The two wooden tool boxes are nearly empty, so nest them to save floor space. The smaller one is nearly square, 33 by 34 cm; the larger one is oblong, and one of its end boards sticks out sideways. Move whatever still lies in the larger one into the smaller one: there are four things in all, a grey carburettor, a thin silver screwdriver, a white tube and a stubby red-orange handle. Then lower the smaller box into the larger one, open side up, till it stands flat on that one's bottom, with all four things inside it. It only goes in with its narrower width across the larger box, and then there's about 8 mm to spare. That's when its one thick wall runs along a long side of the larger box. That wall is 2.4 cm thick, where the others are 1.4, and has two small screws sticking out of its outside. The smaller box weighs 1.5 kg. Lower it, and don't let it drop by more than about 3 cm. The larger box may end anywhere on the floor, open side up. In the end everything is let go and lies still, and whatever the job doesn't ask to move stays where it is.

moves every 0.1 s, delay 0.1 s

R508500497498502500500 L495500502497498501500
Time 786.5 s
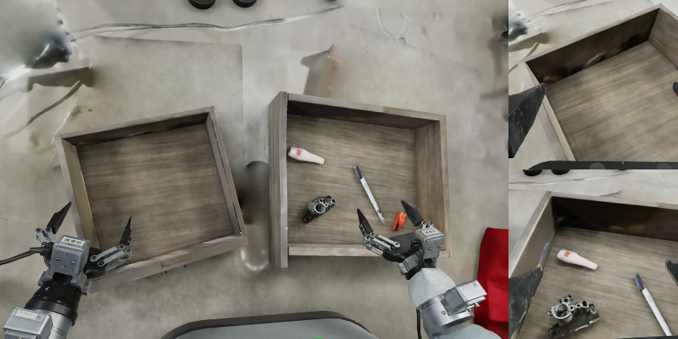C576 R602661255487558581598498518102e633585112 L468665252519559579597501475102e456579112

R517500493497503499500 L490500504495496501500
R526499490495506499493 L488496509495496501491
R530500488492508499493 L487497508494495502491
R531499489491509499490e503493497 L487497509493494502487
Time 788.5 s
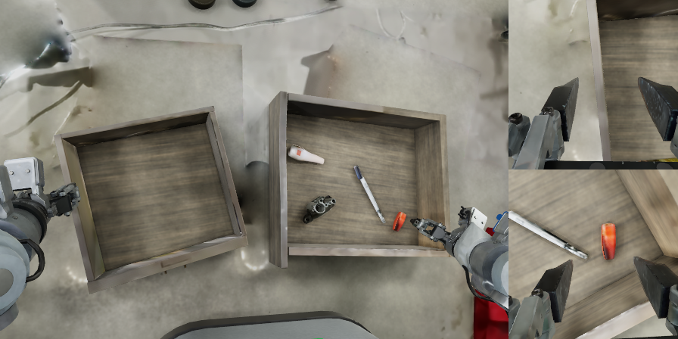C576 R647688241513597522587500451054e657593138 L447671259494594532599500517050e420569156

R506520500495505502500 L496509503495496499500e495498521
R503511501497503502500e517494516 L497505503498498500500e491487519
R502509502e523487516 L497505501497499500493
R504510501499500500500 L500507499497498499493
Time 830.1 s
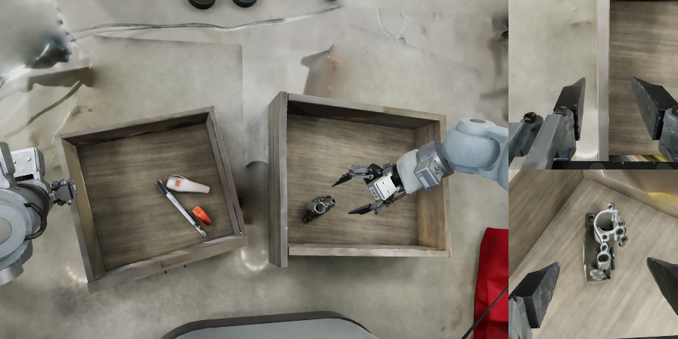C576 R595695255450581469447500585076e662558240 L446678260495598520597500526039e416565170

R502510499e499512496
R499507502
R500507501
R500507501500499501500
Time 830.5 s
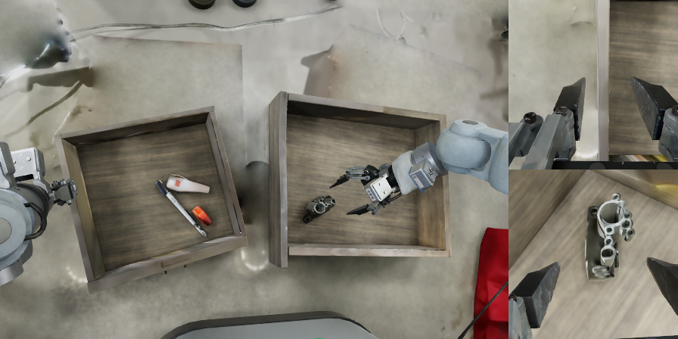C576 R596699255451581468445500584076e661562239 L446678260495598520597500526039e416565170

R501507501
R501505501
hold
hold
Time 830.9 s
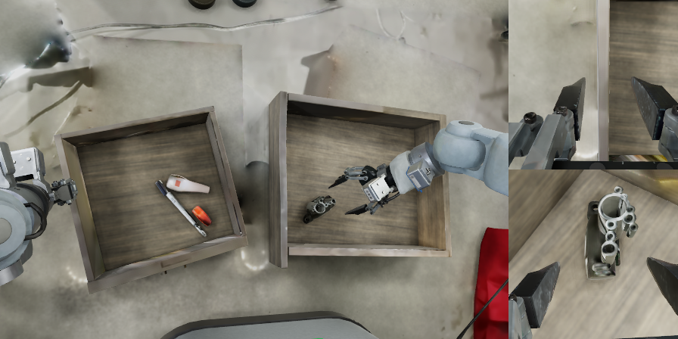C576 R596701254451581467445500583076e660564240 L446678260495598520597500526039e416565170

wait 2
R494507498
R489513495500501500500
R485519490500502499500
R485522489500503499500
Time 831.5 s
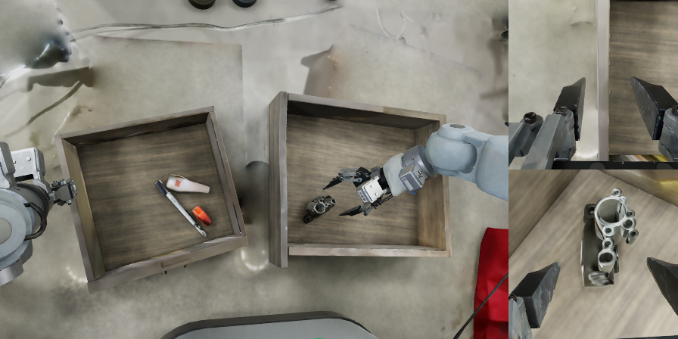C576 R593704254450581468446499584076e658567240 L446678260495598520597500526039e416565170

R487520490
R490517492e494517496
R494512496e497513495
R495508497
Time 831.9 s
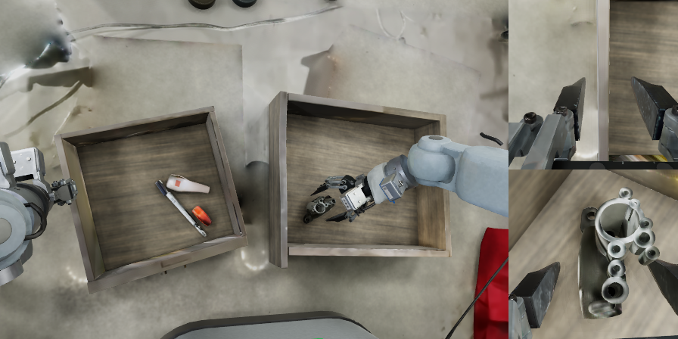C576 R588712250450581469447500585076e655572240 L446678260495598520597500526039e416565170

R498505499500500500460
R499502500500500500460
R500500501500500500460
R500500500500500500460
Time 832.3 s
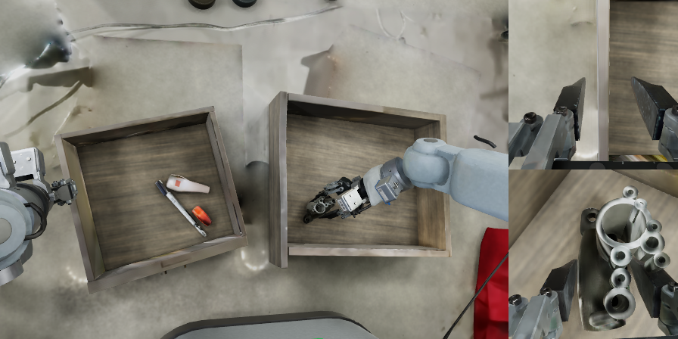C576 R587714249450581469447500585046e654574239 L446678260495598520597500526039e416565170

R500500500500500500460
R500500500500500500460
R500500500500500500460
R500486500
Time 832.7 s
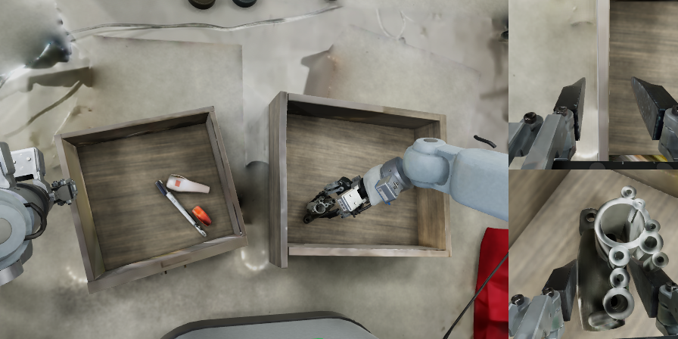C576 R587714249450581469447500585045e655573239 L446678260495598520597500526039e416565170

R500471500
R499457501
R497450500
R496467500e518482491
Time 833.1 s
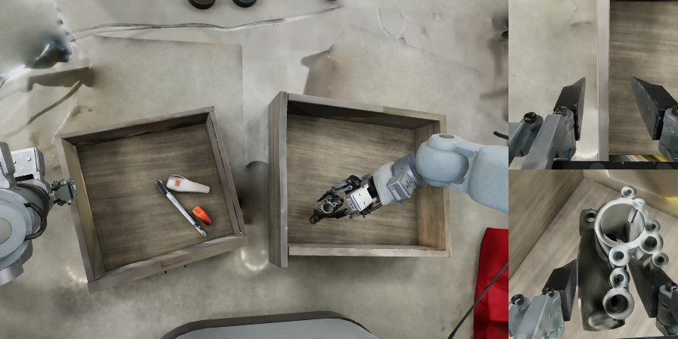C576 R588702249451581469447500585045e660567238 L446678260495598520597500526039e416565170

R496488500e508497494
R497498499
hold
hold
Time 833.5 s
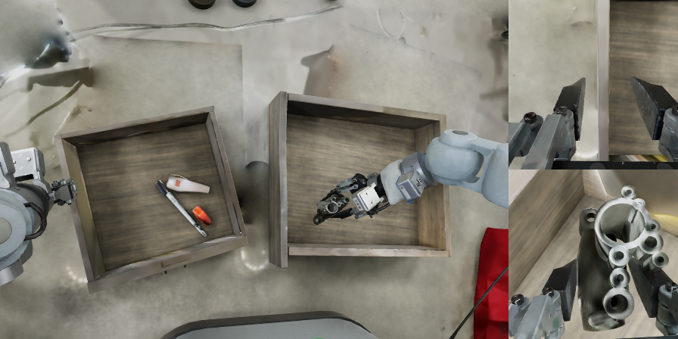C576 R587696250450581469447500585045e664562236 L446678260495598520597500526039e416565170

hold
R497484500500501500490
R493469500500503500490
R481467502500503501490
R473473501500502501490
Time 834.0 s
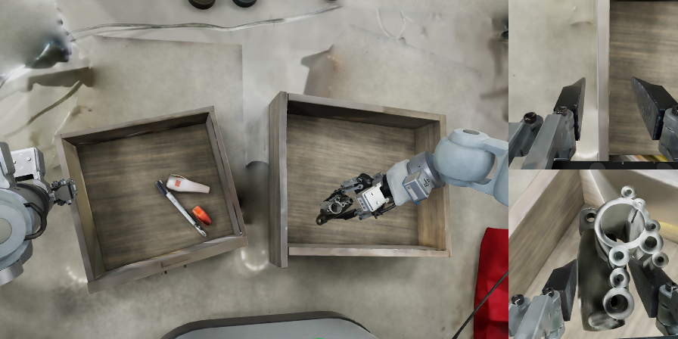C576 R586689249450581470450501586045e667559235 L446678260495598520597500526039e416565170

R467480499501502501490
R465486498501503501490e498504501
R462491497500503501490e495510502
R461494497499504502490
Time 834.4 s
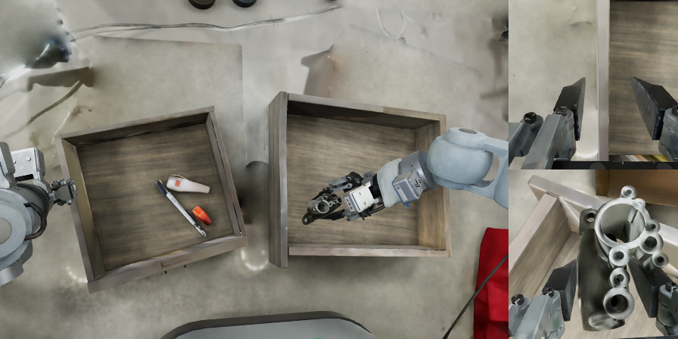C576 R574683250449582473454500589045e667558235 L446678260495598520597500526039e416565170

R461497497500504502490
R464499497500504500490
R463499495499504500490
R462498496500504501490
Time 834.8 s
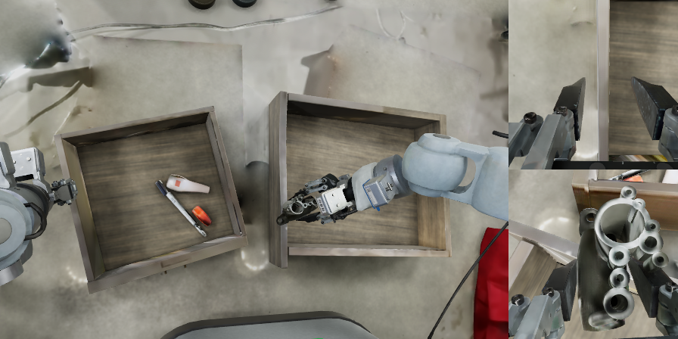C576 R559682249447582477460500592045e662562238 L446678260495598520597500526039e416565170

R463498497500504501490
R463498497500504501490
R463499497500504501490e486519503
R463499496500504501490e485521501
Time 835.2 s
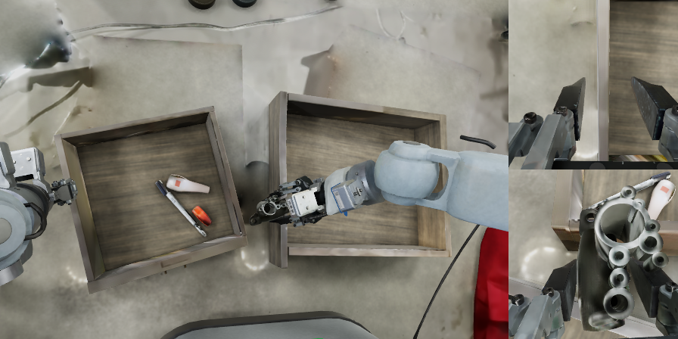C576 R544682248445581481466500594045e656567241 L446678260495598520597500526039e416565170

R462499496500505501490
R462498496499505501490
R463498496499504501490
R463499498500504500490
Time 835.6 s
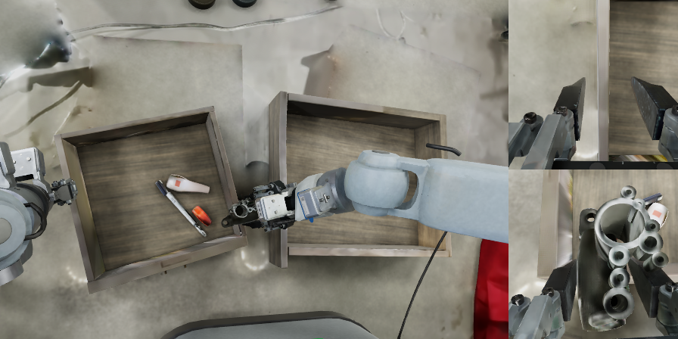C576 R530682247444581484473500596045e649574243 L446678260495598520597500526039e416565170

R464500499500505500490
R463499498500505501490e479519500
R464501498500505501490
R463502498500505501490
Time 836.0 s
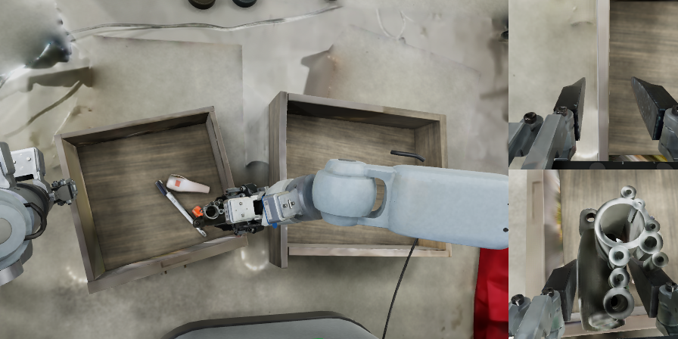C576 R515682247443581489480500598045e640581244 L446678260495598520597500526039e416565170

R464505498500504500490
R466508498500504500490
R468513499500505500490
R470517498500505500490
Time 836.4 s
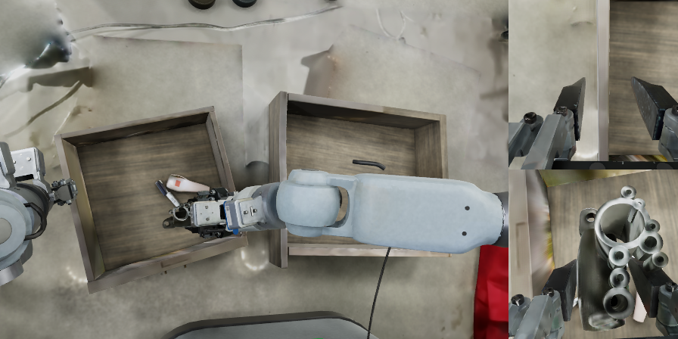C576 R501684246442581493486499599045e629588244 L446678260495598520597500526039e416565170

R473522498500504500490e470514498
R475526499499504500490e471513497
R482531500500503500490
R486533499500503500490
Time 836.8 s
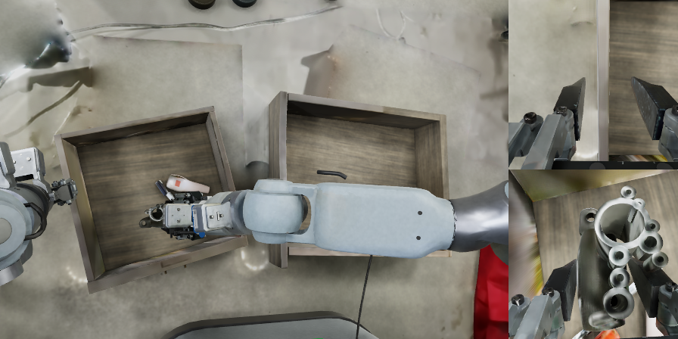C576 R490693245441581496492499600045e618595242 L446678260495598520597500526039e416565170

R494522499
R495518499
R494520501500502500490
R495521498
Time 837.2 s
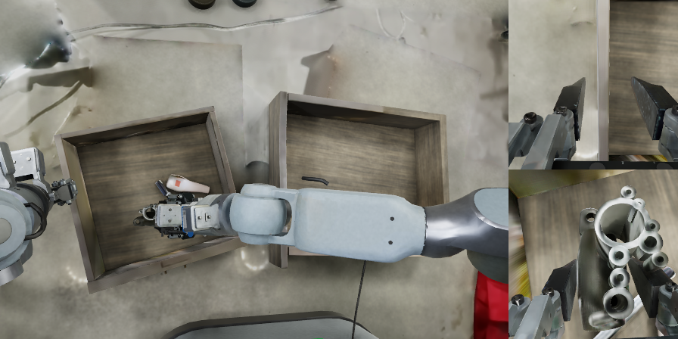C576 R486702246441581498495499600045e612599239 L446678260495598520597500526039e416565170

R497515498
R498511500
R498510500
R499510499
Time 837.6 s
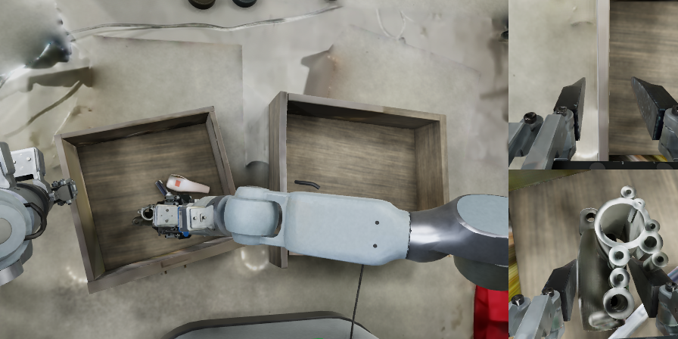C576 R485708245441581498496500600045e608601236 L446678260495598520597500526039e416565170

R499509499e496507492
R498508499e497508491
R497507499
R497506499
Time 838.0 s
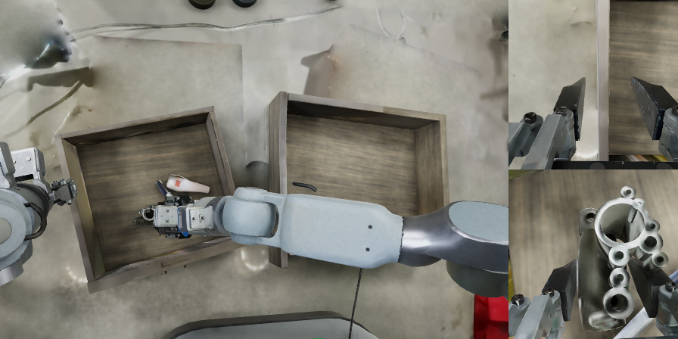C576 R485712245442581498496500600045e607603234 L446678260495598520597500526039e416565170

R498505500
R498502500500500500524
R498500499500500500524
R498500499500500500521
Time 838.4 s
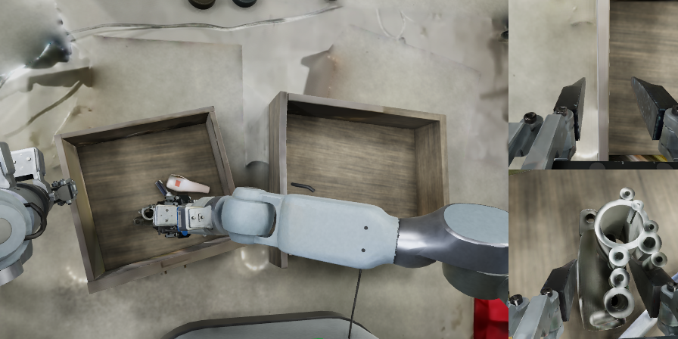C576 R485713245441581498497500600053e606604233 L446678260495598520597500526039e416565170

R499500499500500500507
hold
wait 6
R509488500500501499500 L500501500
R518476500500502499500 L500502500
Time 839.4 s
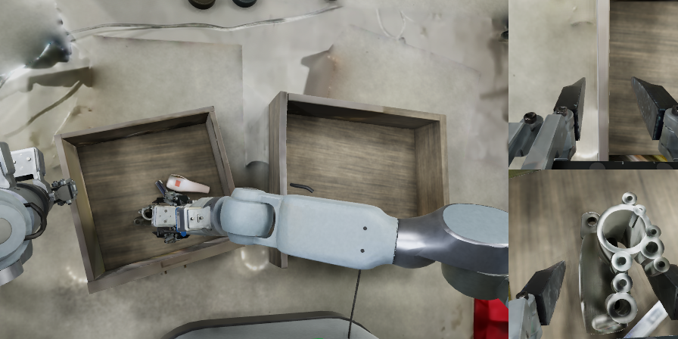C576 R485712245442581498497500600067e607604233 L446678260495598520597500526039e416565170

R512480502
R510480502500508498500 Le496490510
R515475501500515494500 L501502500e496488512
R514473497499517494495 L499502500
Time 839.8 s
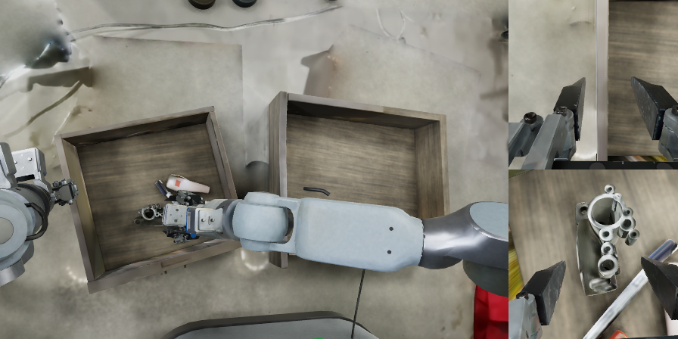C576 R493705247446584505507499600067e615603234 L446678260495598520597500526039e416563171

R510474496498517495495 L500503500
R511478497498517495493e502485518 L499502500
R514481502499515494495 L499502500e497491510
R514483502499514494495 L500503500e497490511
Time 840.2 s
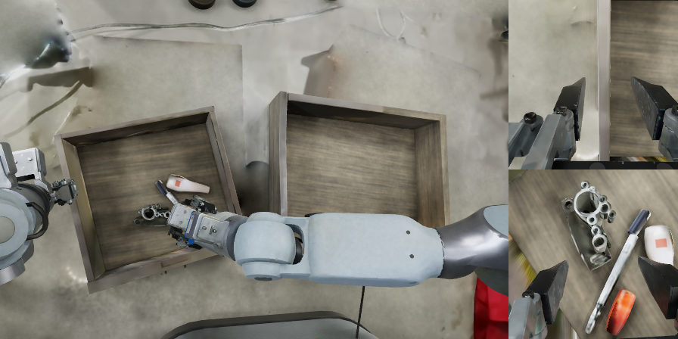C576 R499696246457589515534501594061e619602234 L446679260495598520597500525039e415563172

R512483501498516494500e495493509 L498502500
R512484501497516494495e495498504 L499502499
R512484503497516495500 L498502500
R513486503496517495494 L498503500
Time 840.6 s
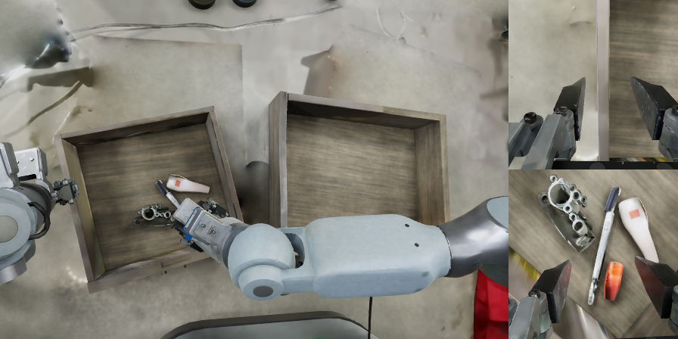C576 R506691247471594520556499583056e617600237 L446680260495598520597500525039e415561174

R513488500495517496500e496500501 L499504500e498494509
R514489502495517496495e496494508 L499504500e498493509
R517489507497516495500 L497504499
R517491506496517496495 L497504499
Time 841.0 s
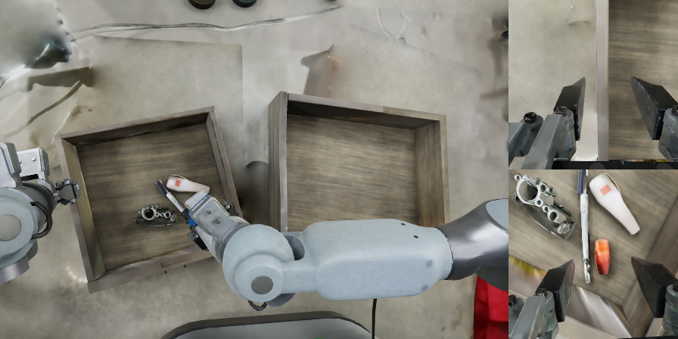C576 R513687248484597519575499566050e616601236 L446681260495598520597500525039e415561175

R518492504494518497500e502492508 L498504499
R521495505494518497494e505487513 L499504500
R524496511496516496500 L498504500
R515498506497510498500 L498502500e498493508
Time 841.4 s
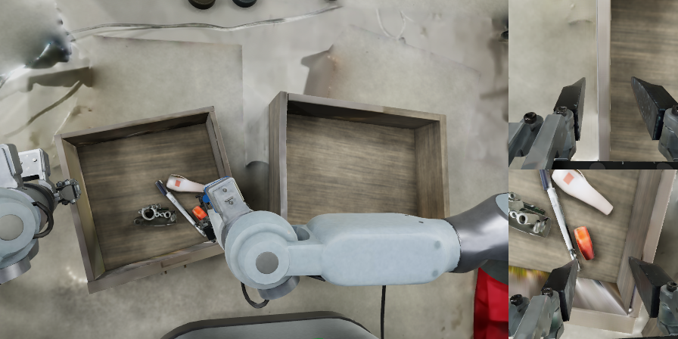C576 R522684249494599513589500545045e617599238 L446683260495598520597500525039e415562176

R512498506498507499500e507487512 L498502500e498492509
R514499504497508499500e508483515 L497501500
R516499509499507499500 L497501499
R512499505499506499500 L497501499
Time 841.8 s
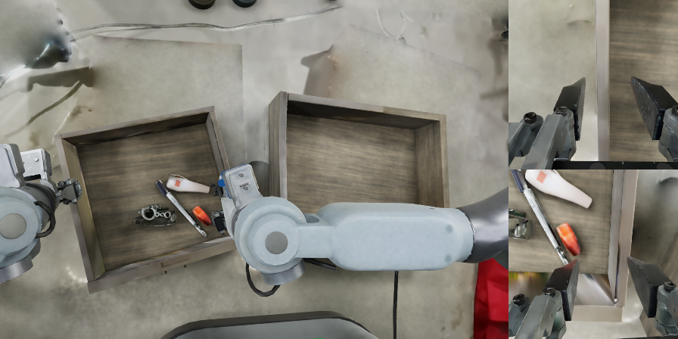C576 R527684251497600509594500534043e619595241 L446684260495598520597500525039e415561177

R509499502498505499500 L498501499
R504499502e502486512 L498501499
R505502503e502483514 L497501499
R508503506501501499500 L497501500e499494507
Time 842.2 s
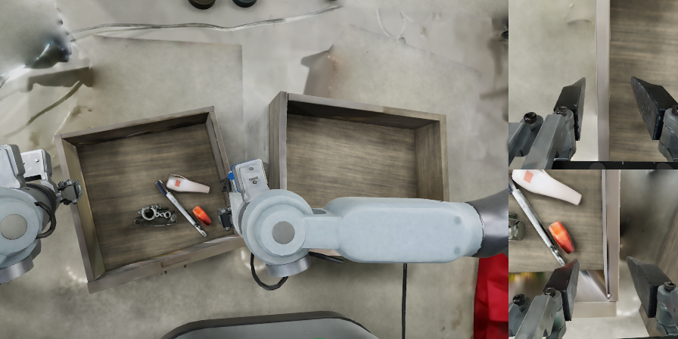C576 R530684251498600507596500528043e621593243 L446684260495598520597500525039e415561177

R508505503 L498502500e499495507
R507505503499502500500 L499502500
R505503503e502491506
R503501502e500492507
